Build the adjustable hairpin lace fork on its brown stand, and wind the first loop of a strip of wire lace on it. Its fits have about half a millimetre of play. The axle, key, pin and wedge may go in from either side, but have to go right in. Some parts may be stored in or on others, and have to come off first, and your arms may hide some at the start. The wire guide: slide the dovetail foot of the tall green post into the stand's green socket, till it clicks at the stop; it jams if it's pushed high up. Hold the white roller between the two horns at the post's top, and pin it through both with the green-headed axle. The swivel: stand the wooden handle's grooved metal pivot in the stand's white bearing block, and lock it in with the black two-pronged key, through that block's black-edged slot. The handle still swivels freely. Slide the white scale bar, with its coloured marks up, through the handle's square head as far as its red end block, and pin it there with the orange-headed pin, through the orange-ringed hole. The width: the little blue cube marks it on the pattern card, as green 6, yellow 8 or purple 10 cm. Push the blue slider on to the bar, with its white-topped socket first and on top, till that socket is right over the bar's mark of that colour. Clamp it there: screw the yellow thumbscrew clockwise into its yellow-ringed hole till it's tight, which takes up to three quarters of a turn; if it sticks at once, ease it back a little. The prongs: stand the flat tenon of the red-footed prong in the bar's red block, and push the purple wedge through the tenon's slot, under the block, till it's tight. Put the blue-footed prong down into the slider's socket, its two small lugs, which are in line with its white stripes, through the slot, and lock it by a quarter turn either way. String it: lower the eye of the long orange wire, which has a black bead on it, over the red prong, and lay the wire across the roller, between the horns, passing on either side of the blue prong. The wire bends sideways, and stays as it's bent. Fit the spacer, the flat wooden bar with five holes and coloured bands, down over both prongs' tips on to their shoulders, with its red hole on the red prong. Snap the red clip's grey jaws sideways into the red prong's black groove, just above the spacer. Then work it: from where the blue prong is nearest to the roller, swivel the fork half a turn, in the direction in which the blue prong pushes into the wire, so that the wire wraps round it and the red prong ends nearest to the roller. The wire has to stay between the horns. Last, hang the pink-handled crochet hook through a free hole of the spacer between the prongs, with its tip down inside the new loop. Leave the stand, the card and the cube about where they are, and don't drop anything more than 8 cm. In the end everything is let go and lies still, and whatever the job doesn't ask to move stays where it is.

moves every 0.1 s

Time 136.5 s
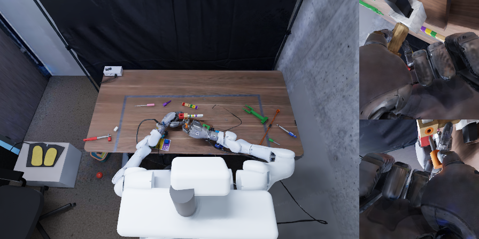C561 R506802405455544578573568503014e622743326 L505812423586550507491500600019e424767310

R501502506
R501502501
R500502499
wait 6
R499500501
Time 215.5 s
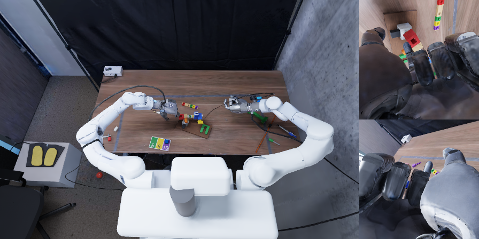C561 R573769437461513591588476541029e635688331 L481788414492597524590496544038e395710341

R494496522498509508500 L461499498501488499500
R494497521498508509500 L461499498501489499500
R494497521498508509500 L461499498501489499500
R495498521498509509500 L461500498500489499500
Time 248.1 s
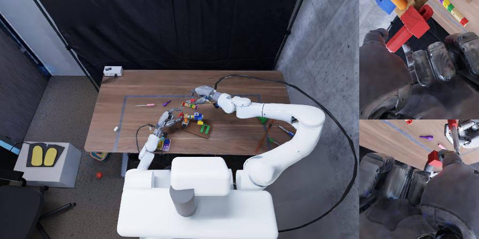C561 R516755425458591501511506401014e626679344 L497791421596520520478508597030e436774291

R515465500 L476488498501499501500
R510468506504499497490 L470485503499496507500
R506471511507498494490 L466480507496495512500
R502480508506498495490 L474479504498496509500
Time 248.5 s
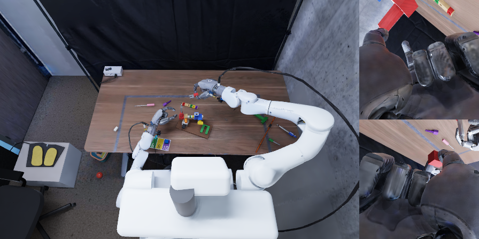C561 R520744427462592506514511402014e628675340 L486787422592530524472511595030e429772286

R492490513509498495490e492497510 L475481505499497510500
R483500518511497492490e484497522 L472484509496496512500
R483503512508496494490 L474481510498496510500
R479502511508496495490 L476480510499497510500
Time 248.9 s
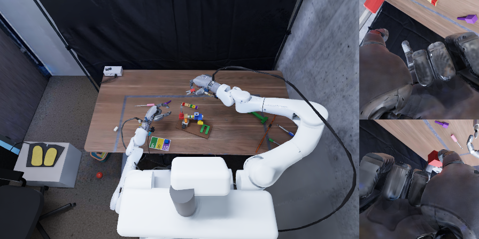C561 R516742432469594516518522404014e624673345 L478783425587543526466511593030e424769284

R473502515511496495490 L473484511497496512500
R474502510509496496490 L475482511498496510500
R474503508507497497490 L478481511499497509500
R470502510508498498490 L476483513498497510500
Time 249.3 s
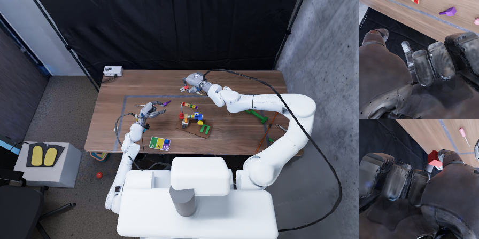C561 R504742438474592528524535409014e615673354 L467782428577558526459513590030e418766286

R466501507508497498490 L474481514498497510500
R466503505506497499490 L476481514499497510500e480488515
R464503504506498501490 L476482514499497511500
R463503503506498502490e475516519 L476483514498497512500
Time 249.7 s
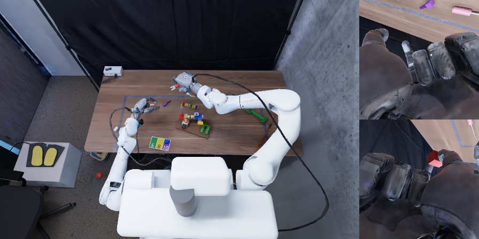C561 R490741441473589537527544415014e604675362 L457779433566570526452512587030e411762291

R463506500504499502490 L477483514498497511500
R463508499502500503490 L477483514498498511500
R461508497502500504490 L477484514498498511500
R477506498501500503490 L486485511500499507500
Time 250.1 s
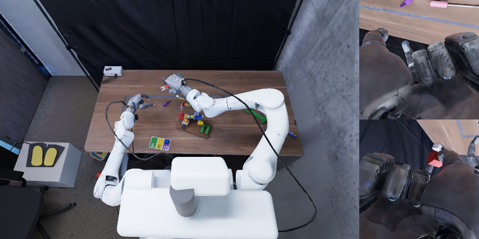C561 R476743441469586541526549417014e593681368 L447777437554580525447510584030e406757298

R478511496498502504490 L487486511500498507500
R474515497497505505490 L481490512497497509500
R466518492496504506490 L478486514497497510500
R472524491494506507490e475538507 L474484517498497512500
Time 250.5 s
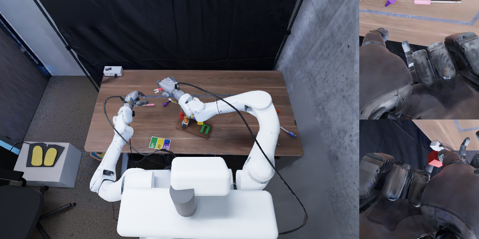C561 R467748440466585540517548414014e584690372 L439776441543588522442508581030e402753304

R477530492491508507490 L471487518497497513500
R482528491491506505490 L476488515498498511500
R488527491491506504490 L475488516498497511500
R492531491490508504490 L472491517496496513500
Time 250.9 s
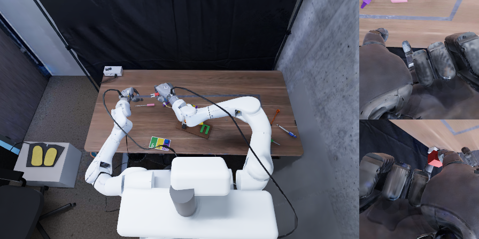C561 R461759437464587534505538408014e577702373 L429776445527595517437504578030e398746312

R493528491491506503490 L477490515497497510500
R494529489490505502490 L477489516498498510500
R498531489489507502490 L473495516497497512500
R498529488491506502490 L477496515498497510500
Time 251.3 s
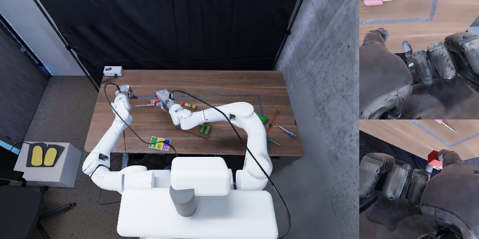C561 R459770433464590525496525403014e572712372 L419776450512599512433499574030e396740320

R498529487491505502490 L490492510500499505500
R500532487490506501490 L498492505
R500531487490505501490 L500494503
R499533489491504501490e492511496 L500494503
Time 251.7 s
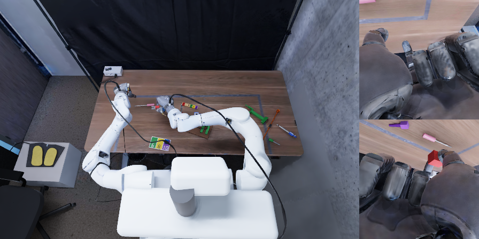C561 R459782428464592516488512401014e569720370 L417776451509599512432497574030e396738322

R501535491492504500490e492510496 L501495502
R501537492493504499490 L501495502
R501538493496502500490 L501496502
R500540494 L501496501
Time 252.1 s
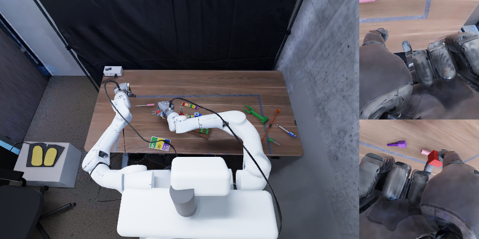C561 R459794426464593511484506401014e566725368 L417775451509599512433497574030e396738322

R502543494 L501497501
R502529495
R501529495e495507496
R499531498e493509495
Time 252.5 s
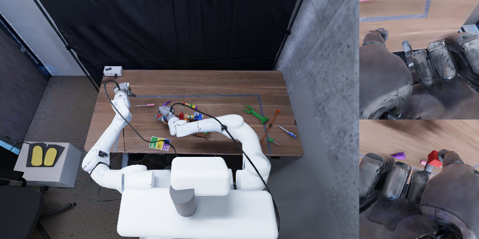C561 R459806426464593511484505401014e565730365 L417774452509599513433497574030e396738322

R501536497
R502529497
R501523496
R500519498
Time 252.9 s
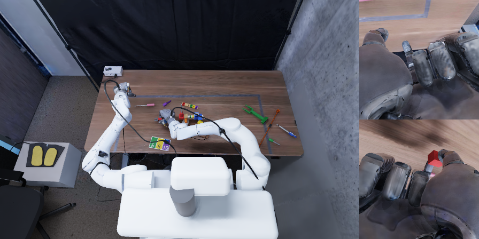C561 R460816425464593511484505401014e563733363 L417774452509599513433497574030e396738322

R500518498
R500515497
R500513497
R499511497
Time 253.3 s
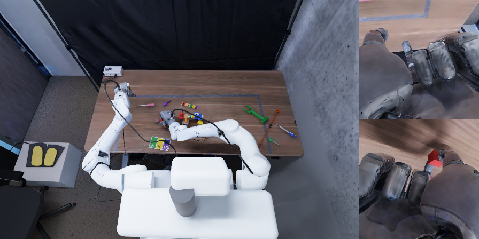C561 R460820426464593511484506401014e562736362 L417774452509599513433497574030e396738322

R500511497
R500511497
R500510497
R499507497
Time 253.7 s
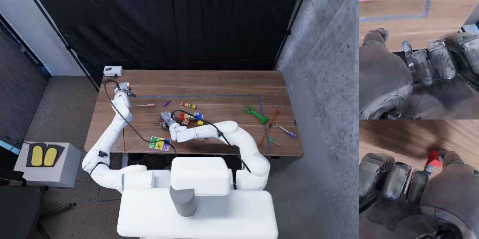C561 R460823426464593511484506401014e561737361 L417774452509599513433497574030e396738322

R499505497
R499503497
R499502497
R499502497
R499502497
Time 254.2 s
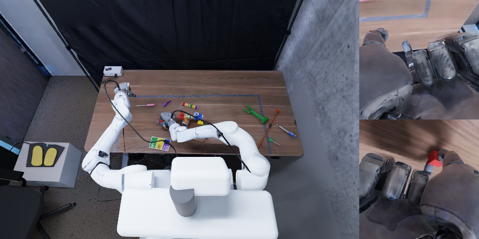C561 R460824425465593511484505401014e561737361 L417774452509599513433497574030e396738322

R499502498
R499501499
hold
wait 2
R500502500
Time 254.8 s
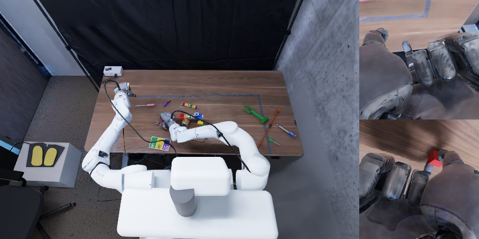C561 R460824425465593511484505401014e560737361 L417774452509599513433497574030e396738322

R500503501
R500504501
R500504502
R500505501
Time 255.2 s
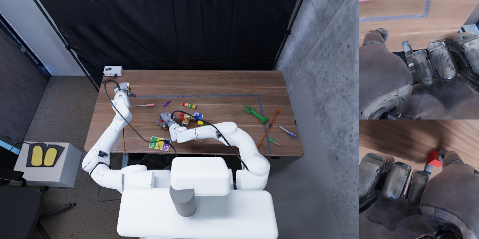C561 R460826425464593511484505401014e560738360 L417774452509599513433497574030e396738322

R500506500
R501505499
R501502499
hold
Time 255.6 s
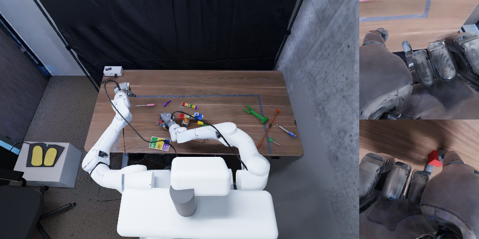C561 R460827425464593511484505401014e560738360 L417774452509599513433497574030e396738322

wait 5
R501500500499500501519
R501499500499500501519
R498487500500500500513
R494475498
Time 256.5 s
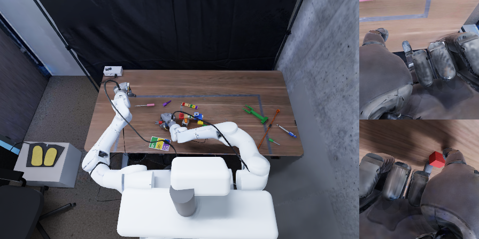C561 R460825424465593509484504401027e561737361 L417774452509599513433497574030e396738322

R493462501501499501508
R496456505501499501508
R496456505501499501505
R498456504
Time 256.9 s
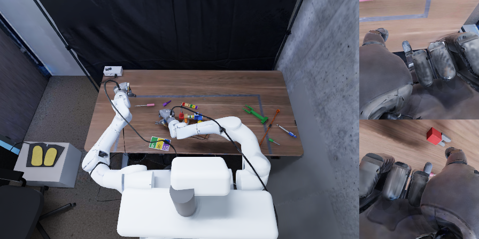C561 R460812424465593509485504401035e564731365 L417774452509599513433497574030e396738322

R500457503
R501456503501499500500
R502456503 L499493499
R503455504502498500500 L499486498
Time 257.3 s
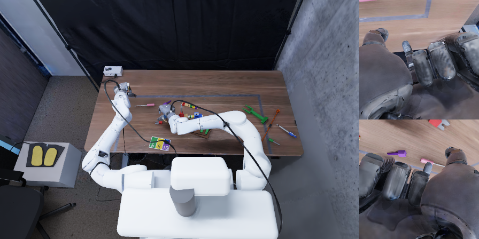C561 R461797424466594508486504401035e568723368 L418773451509599512433497574030e396738322

R504456503 L497480498
R505456503 L507488502501499500506
R507456503501498501500 L519498504501499500506
R508456503e513464508 L531506505
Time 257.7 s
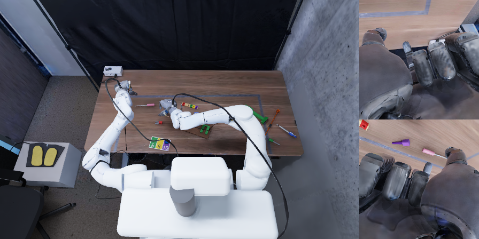C561 R464785424466594507488504401035e572716371 L419770452509599514432496573035e396737324

R510456503502499500500e512462507 L533512506
R510455504503498500500 L531516507
R511458503 L530520506
R513459503501499500500 L529523506
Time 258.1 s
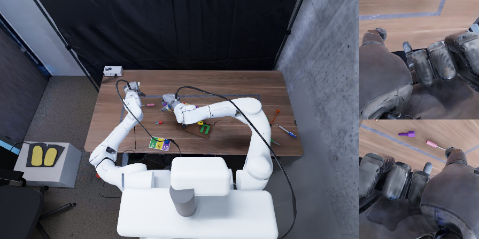C561 R470769423467594507490504401035e579702373 L433777454509599514432496573035e403742330

R514459502501498500500e517460500 L528523506
R515458503e518457498 L528524506
R519459504503498499500 L527525506
R521463502502498499500 L527525506
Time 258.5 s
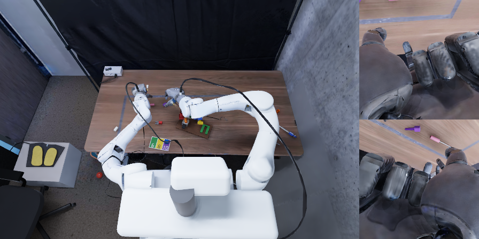C561 R478756423468594506492503400035e587688371 L443786457509599514432496574035e410747333

R522465500 L527526505
R525469500 L527526505
R527473500502498500500e529468483 L526527505
R529475500e530468480 L525527505
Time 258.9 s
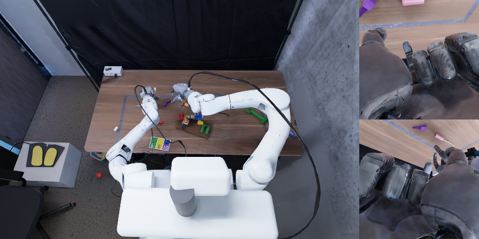C561 R487747423468594506493504400035e596679367 L451794459509599514432496574035e417751336

R534486500 L525528504
R535496499501499499500 L525529504
R535504497 L524529504
R531512498501498499500 L520530502
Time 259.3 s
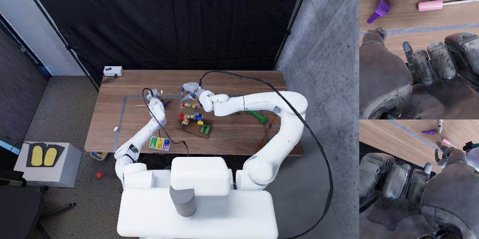C561 R502745423469595507495505400035e610675358 L461805462509599514432495573035e427756338

R527520498 L515530501e522512497
R525527496 L512530500
R521530497499498499500 L507520499
R517534497 L503510498
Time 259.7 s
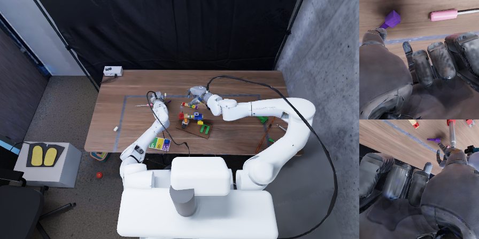C561 R511753422469595507497506400035e617678353 L465813462509599513433496574035e433759337

R516536497 L499503499
R513537498499499500500 L499502499
R510538498 L499502499
R509539498500499499500 L499502499
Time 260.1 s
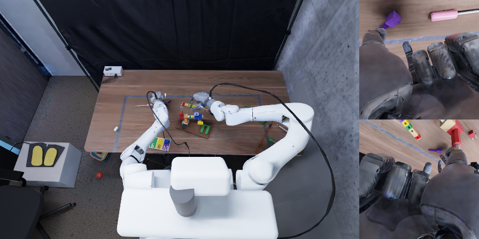C561 R516769422470595506498505400035e620686352 L465813462509599513432496574035e433759337

R503538499 L499502499
R498535499e495523506
R495529498499499500500e495521506
R496522499
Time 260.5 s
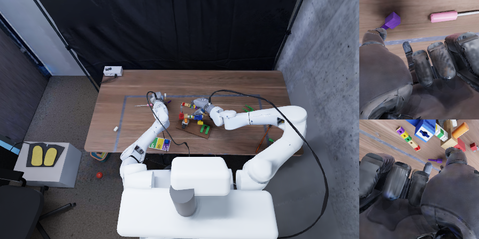C561 R517783421471596505499504400035e619693354 L465814462509599513432497574035e433759337

R496511501
R492505501
R488502501
R487501501
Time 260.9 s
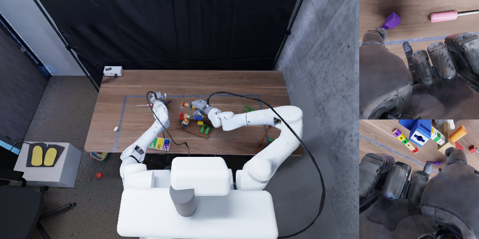C561 R515786421471596504499504400035e617696356 L465814462509599513432497574035e433759337

R489500502
R490500502
R491499502
R491499502
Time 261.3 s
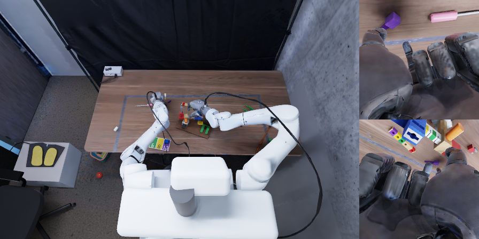C561 R511787421471596504499504400035e614697358 L465814462509599513432497574035e433759337

R491499502
R493498501
R496497501
R498497502
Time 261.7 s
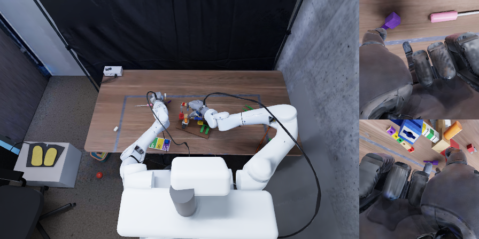C561 R510788421471596504499504400035e613698359 L465814462509599513432497574035e433759337

R498497502
R498497502
R498497501
R498498501
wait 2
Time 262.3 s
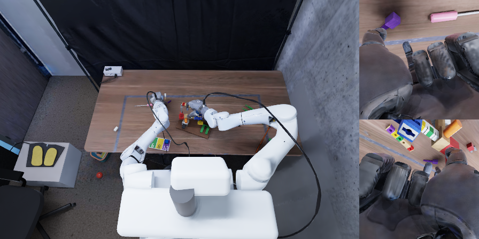C561 R509787421471595505499505400035e612698360 L465814462509599513432497574035e433759337

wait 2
R491502501 L501510502500501500495
R484503501500500499500 L501519503500501500495
R484503499 L502521501
R487503500 L504517500
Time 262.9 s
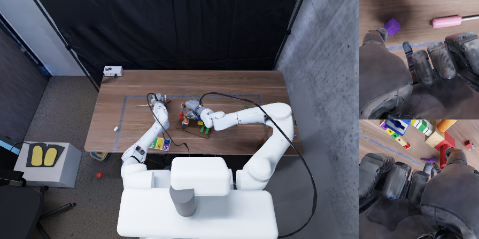C561 R504787422471596505500505400035e608699362 L464820463509599513433496574033e435760337

R490503501 L504513501
R491503500 L503512501
R494503500 L503510501
R494503500 L503508501
